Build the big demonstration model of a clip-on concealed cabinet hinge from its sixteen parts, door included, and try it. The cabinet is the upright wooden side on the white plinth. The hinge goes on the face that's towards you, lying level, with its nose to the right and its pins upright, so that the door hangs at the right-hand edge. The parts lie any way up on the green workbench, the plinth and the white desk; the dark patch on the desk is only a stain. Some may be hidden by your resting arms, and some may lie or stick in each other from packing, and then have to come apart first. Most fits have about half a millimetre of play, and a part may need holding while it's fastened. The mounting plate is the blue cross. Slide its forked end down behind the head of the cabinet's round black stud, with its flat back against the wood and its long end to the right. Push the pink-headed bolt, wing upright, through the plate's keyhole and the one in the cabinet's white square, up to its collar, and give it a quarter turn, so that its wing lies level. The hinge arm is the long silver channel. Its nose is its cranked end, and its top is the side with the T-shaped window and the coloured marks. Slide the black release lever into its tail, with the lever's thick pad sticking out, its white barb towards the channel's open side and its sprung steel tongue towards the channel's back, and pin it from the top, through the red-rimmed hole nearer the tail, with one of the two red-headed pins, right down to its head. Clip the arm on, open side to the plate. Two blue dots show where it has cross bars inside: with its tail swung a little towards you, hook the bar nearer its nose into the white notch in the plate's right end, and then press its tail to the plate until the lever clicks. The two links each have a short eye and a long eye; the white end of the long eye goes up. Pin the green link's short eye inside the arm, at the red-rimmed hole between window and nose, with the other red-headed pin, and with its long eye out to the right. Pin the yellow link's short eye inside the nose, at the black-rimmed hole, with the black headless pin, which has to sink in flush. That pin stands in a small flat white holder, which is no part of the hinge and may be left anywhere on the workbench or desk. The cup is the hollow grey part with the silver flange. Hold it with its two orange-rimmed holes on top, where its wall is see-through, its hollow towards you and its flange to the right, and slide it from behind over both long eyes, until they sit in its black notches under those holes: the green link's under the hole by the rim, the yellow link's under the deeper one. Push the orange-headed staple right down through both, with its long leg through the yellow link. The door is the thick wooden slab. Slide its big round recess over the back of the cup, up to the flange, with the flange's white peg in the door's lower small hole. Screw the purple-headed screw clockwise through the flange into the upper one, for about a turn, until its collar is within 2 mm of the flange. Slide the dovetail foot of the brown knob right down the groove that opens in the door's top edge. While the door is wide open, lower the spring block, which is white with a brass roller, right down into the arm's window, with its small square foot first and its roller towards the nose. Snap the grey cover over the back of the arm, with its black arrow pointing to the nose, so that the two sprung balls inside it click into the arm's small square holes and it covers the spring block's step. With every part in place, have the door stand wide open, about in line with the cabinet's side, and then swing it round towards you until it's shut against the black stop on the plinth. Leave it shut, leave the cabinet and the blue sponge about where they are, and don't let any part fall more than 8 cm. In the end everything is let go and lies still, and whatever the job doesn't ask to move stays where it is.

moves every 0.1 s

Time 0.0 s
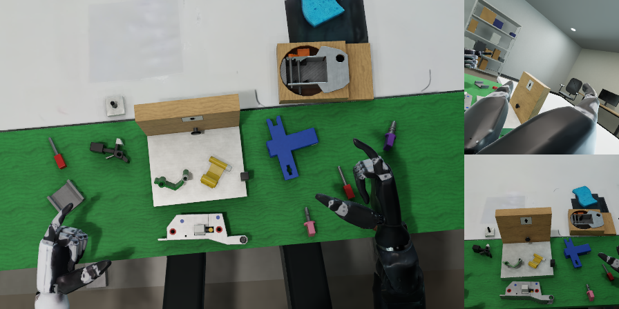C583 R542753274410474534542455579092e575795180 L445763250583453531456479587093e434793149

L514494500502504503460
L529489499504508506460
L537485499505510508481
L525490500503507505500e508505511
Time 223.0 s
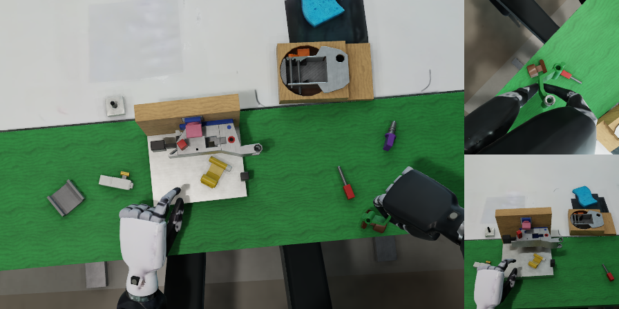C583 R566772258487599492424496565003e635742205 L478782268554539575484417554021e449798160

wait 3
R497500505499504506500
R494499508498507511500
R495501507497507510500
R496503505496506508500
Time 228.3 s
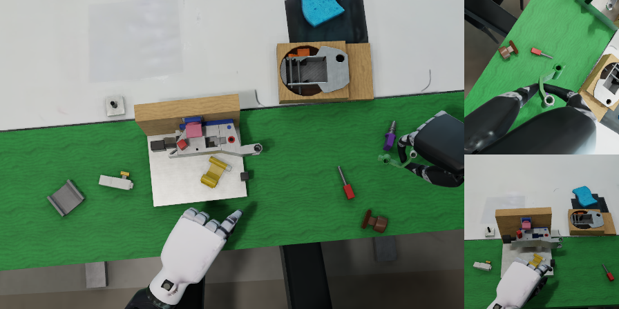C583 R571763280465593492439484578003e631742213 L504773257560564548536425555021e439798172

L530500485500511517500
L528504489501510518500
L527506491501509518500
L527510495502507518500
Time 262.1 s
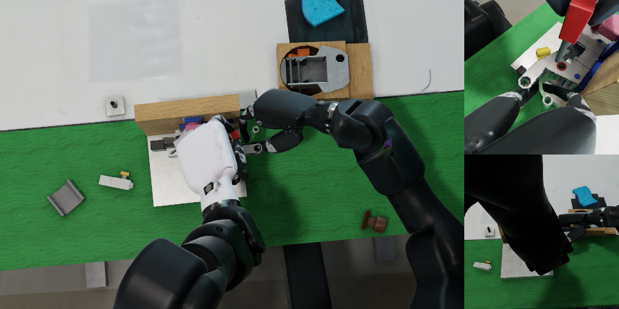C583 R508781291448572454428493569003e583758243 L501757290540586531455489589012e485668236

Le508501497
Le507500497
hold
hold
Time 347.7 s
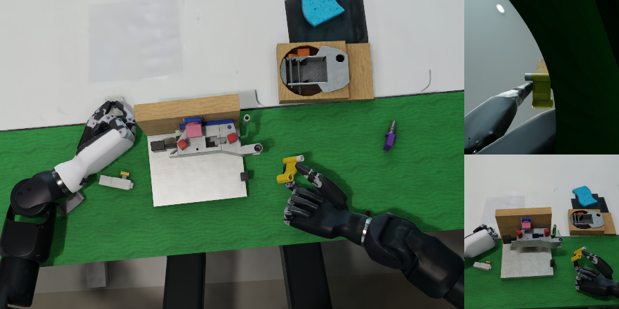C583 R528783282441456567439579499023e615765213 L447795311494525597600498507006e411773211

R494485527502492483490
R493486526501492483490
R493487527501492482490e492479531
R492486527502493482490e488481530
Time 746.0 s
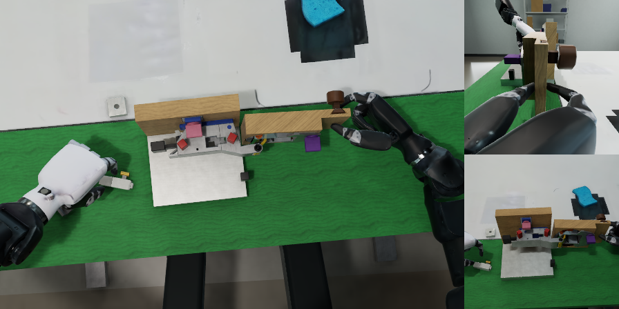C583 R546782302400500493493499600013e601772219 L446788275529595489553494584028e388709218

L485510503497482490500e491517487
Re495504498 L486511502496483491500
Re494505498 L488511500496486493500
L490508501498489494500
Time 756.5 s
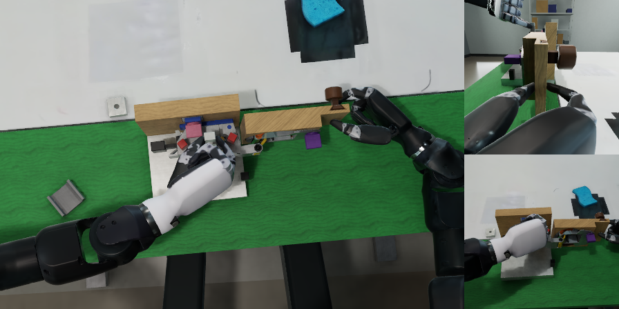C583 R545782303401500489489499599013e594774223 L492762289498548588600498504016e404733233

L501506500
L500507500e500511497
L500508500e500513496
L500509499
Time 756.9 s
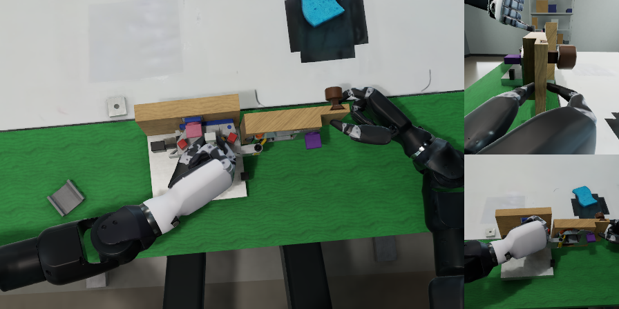C583 R545782303401500489489499599013e594774223 L493764289498548588600498504016e404736232

L500506499
L500503499
L500503499
L500503499
L500502499
hold
L500502499
L500502499
hold
L500504500
L500507501
L500506501
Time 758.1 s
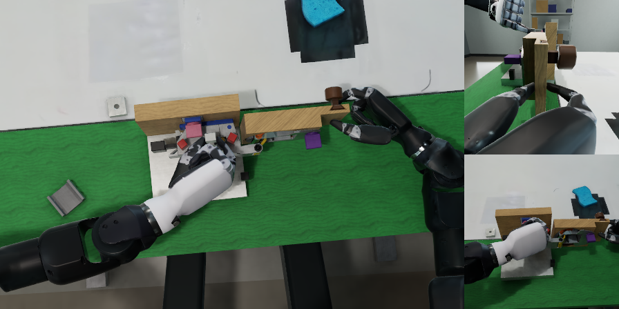C583 R545782303401500489489499599013e594774223 L493766289498549587600498504016e404738232

L500506500
L500506500
L500505500
L500506501
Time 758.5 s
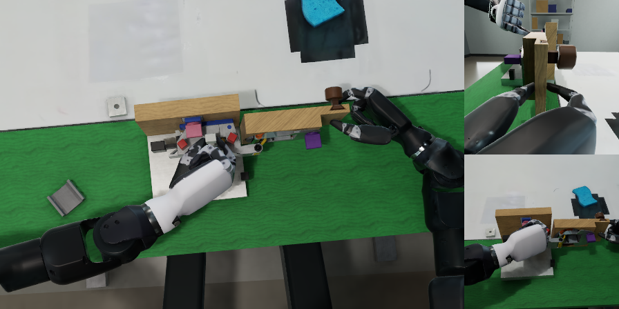C583 R545782303401500489489499599013e594774223 L493768289498549587600498504016e404739232

L499507501
L499506500
L500505500e500509496
L500507500e501511496
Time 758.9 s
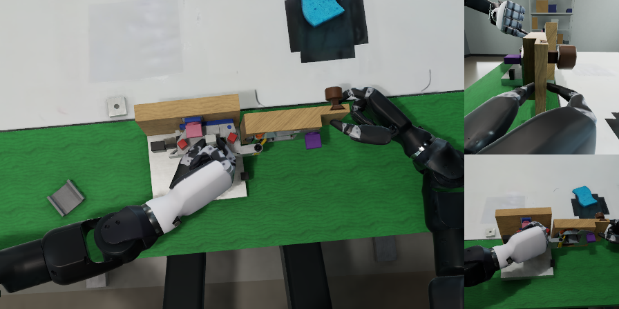C583 R545782303401500489489499599013e594774223 L493770289498548588600498503016e404741231

L500507500
L500504500
L500500500
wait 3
L500501501
L500503501
L500503502
L499504503
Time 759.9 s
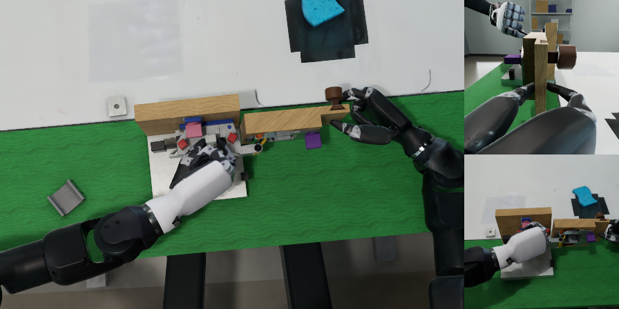C583 R545782303401500489489499599013e594774223 L493770290498548588600497503016e404742230

L501504502
L502504502
L501504501
L501504499
L500504499
L499505499
L498504500e500507496
L498505502e500506497
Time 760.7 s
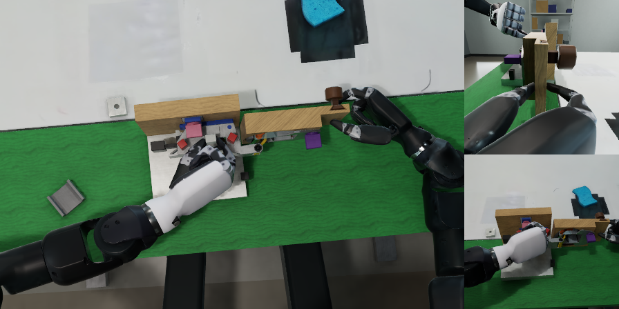C583 R545782303401500489489499599013e594774223 L493770290499548588600497503016e404743230

L499505501
L500505501
L500505501
L500505501
L500505501
L500505500
L500505501
L500505501
L500505501
L500505501
L500503500
L500501499
L499500499
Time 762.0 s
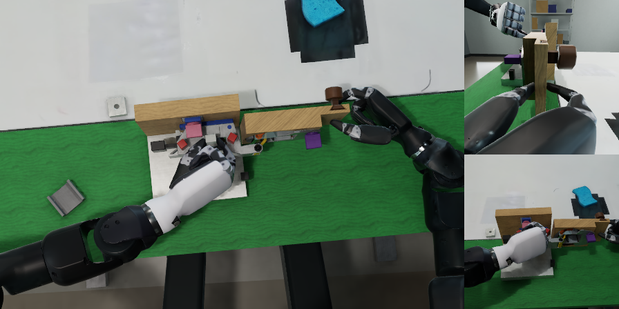C583 R545782303401500489489499599013e594774223 L493770290499548588600497503016e404744230

L499500499
L499500499500500500514
L499500499500500500514
L500500499500500500511
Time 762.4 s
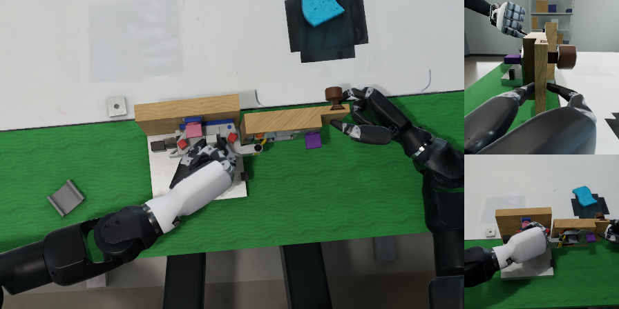C583 R545782303401500489489499599013e594774222 L493771289498548588600497503019e404744230

hold
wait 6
L499496493
L498492485
L494492480500499498500
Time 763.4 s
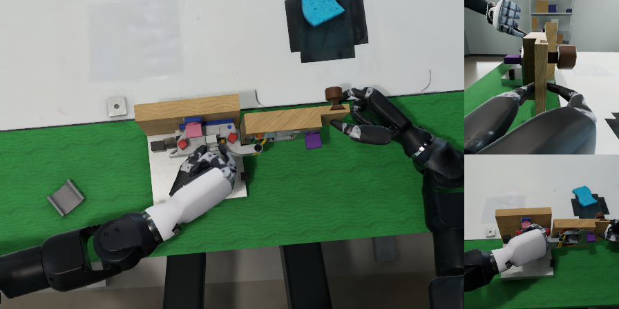C583 R545782303401500489489499599013e594774222 L493769286499548588600497503020e403743228

L489494480500498497500
L478500481500496494540
L469505481501494493540
L468509484500493494530
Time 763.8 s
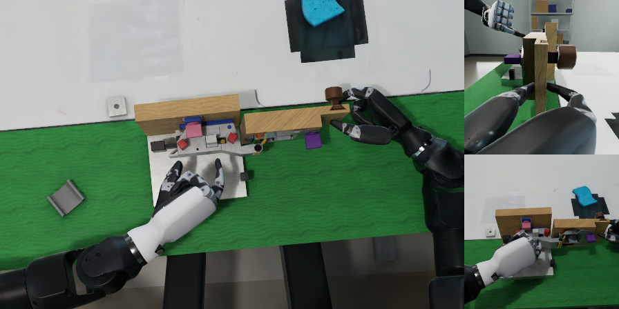C583 R545782303401500489489499599013e594774222 L484769279497548588599490509058e396746220

L467512484499492496513e481519461
L465511486500491497507e483519458
L462515485499491497500
L474513489499494498500
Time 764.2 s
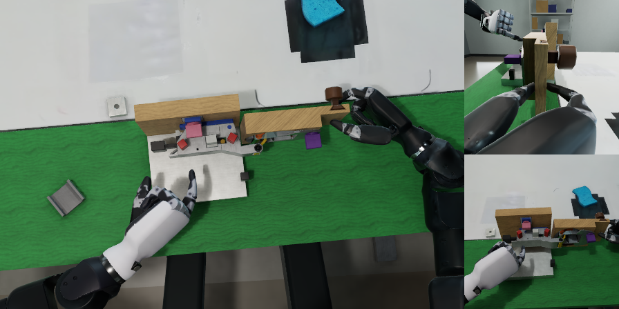C583 R545782303401500489489499599013e594774222 L472773274490548587597486519065e390751207

L474512492499493501500e492510472
L470512493500491502500e493512469
L464516491499489503500
L473514493498492502500
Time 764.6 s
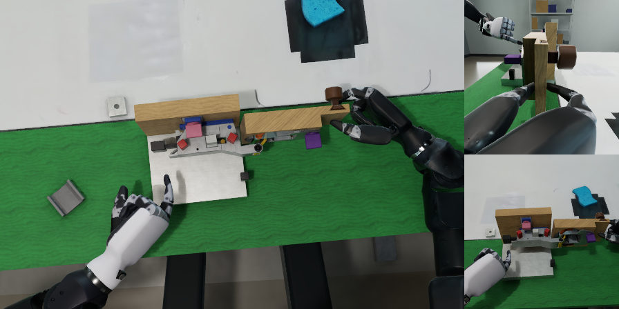C583 R545782303401500489489499599013e594774222 L462777271479548585595488530065e387754197

L474512494499492503500
L470513495499491504500e497508475
L465517494498489505500e497510471
L474514495498492503500
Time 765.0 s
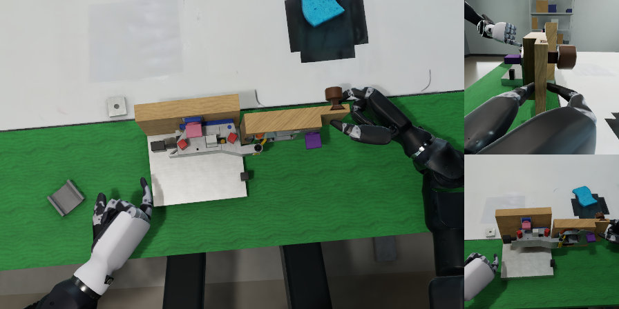C583 R545782303401500489489499599013e594774222 L453780270469547583592492539065e386755190

L474515494497491503500
L469516494497489504500
L466516493497489504500e499505477
L475512494498492503500e500506480
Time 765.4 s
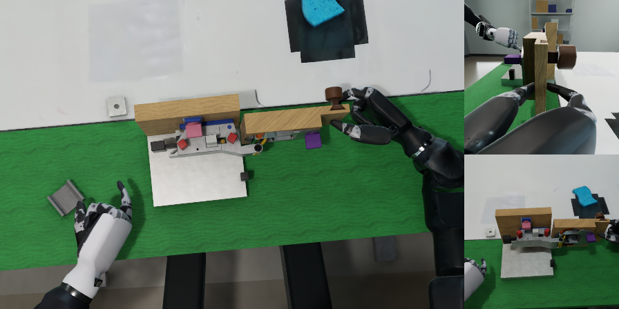C583 R545782303401500489489499599013e594774222 L442786267456549575586498551065e385756183

L478511493498493501500
L481510492497493500500
L482508493498493499500
L485506495499495499500e502506484
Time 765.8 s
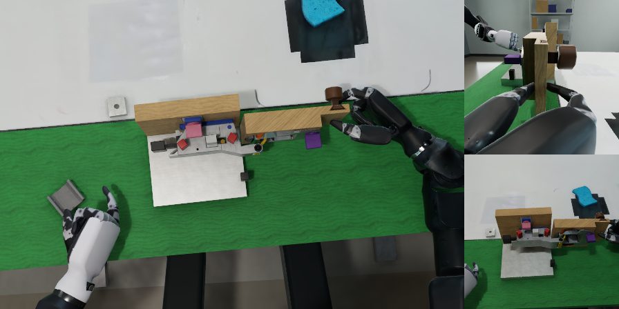C583 R545782303401500489489499599013e594774222 L435789265450550570581499558065e385757178

L487505496499496500500e503507484
L489506496498496500500
L492505496499497499500
L493504497499497499500
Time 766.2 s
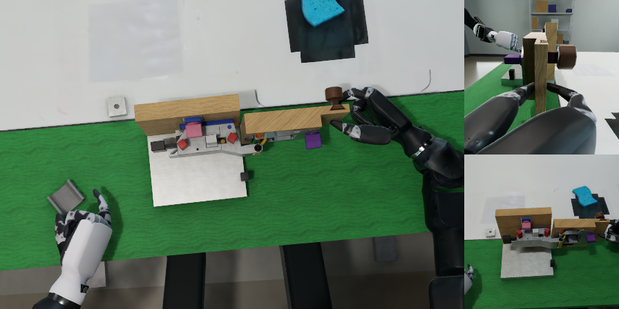C583 R545782303401500489489499599013e594774222 L432791263447552568579500561065e385758174

L492504497499497500500
L491503498499497500500e503506490
L494502499e503506491
L497502500
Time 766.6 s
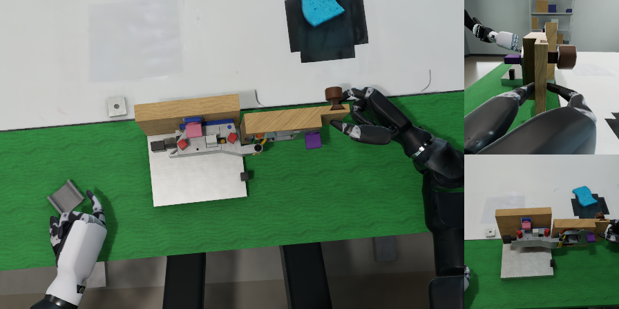C583 R545782303401500489489499599013e594774222 L430791262445552565577500564065e386759171

L499502500
hold
hold
L498503502
L497505504
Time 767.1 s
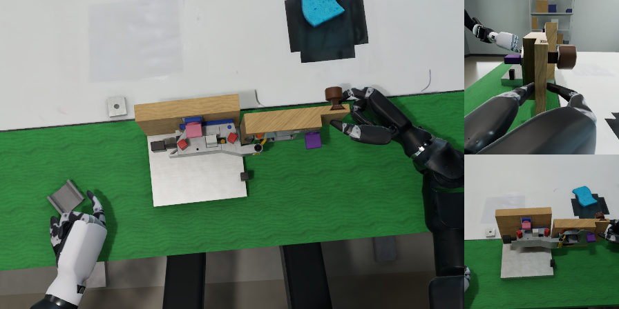C583 R545782303401500489489499599013e594774222 L429792263445552565577501564065e386759171

L496506504
L496505504
L496505505e505508496
L496505505e506509496
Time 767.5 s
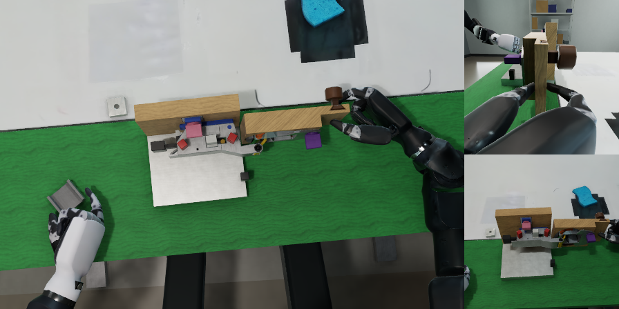C583 R545782303401500489489499599013e594774222 L428794264445552565577501564065e387761171

L496506504
L496506504
L496506504
L496505505
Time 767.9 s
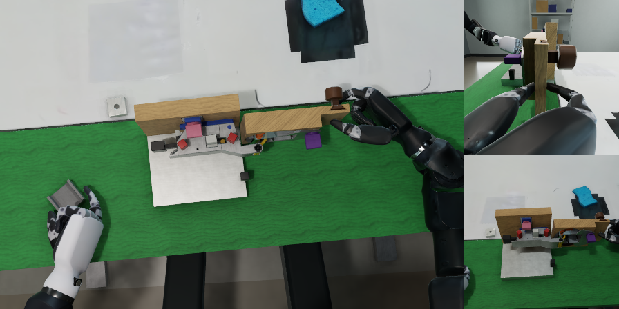C583 R545782303401500489489499599013e594774222 L427797265445553565577501564065e388762170

L496505505
L497504505e505507498
L497504505e505508497
L496504505
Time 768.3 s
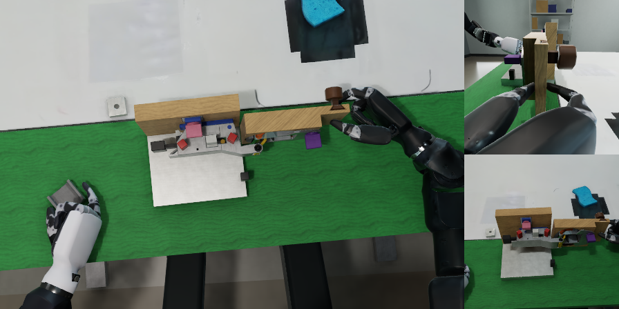C583 R545782303401500489489499599013e594774222 L426799267446553565577500564065e389764170

L496506504
L497504503
L499501502
hold
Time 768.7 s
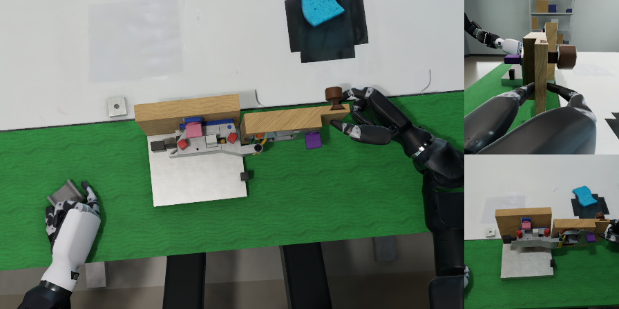C583 R545782303401500489489499599013e594774222 L425800267445553565577501564065e390765170

L500498501
L500498501
L500498501
L499498502
L499498501
L500498501
L500498502
L500498501
L500498501
hold
L499499501
L499498502
L500498501
L500498501
L500498501
L499498502
L499499501
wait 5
L500499501500500500460
L500500501500500500460
L500500501500500500460
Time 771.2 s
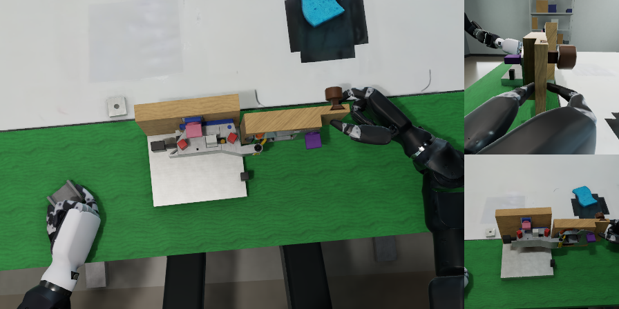C583 R545782303401500489489499599013e594774222 L425800267445553565577501564050e390765170

L500500500500500500460
L500500500500500500460
L500500500500500500460
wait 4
L499492502496497497490
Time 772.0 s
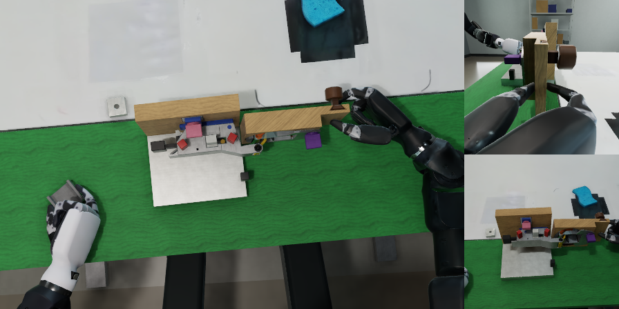C583 R545782303401500489489499599013e594774222 L425800267445554564576501565050e389765171

L499483505492495494490
L499482506489493492490
L499482508489492492490
L500485509489492491490
